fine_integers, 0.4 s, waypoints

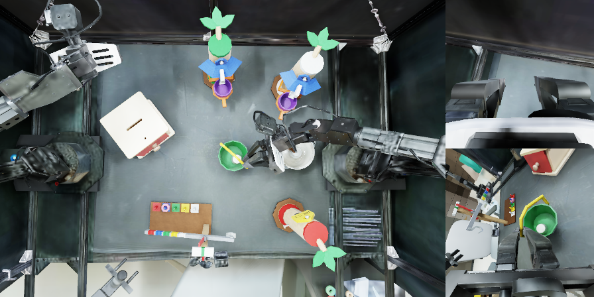R 2 -93 134, -36 80 -47, 76 -5 -65, 6. L 296 306 204, 63 12 -77, 18 -98 -1, 34. Camera 2 -3 852, 6 -3 -100, 0 -100 3
202,-9338,13393,-17334,-11334,-1924,638,29645,30576,20413,-28815,-2516,-10398,3380

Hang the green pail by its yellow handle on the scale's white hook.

251,-8775,13977,-17052,-11653,-2051,0,29621,30642,20381,-28758,-2444,-10289,3416
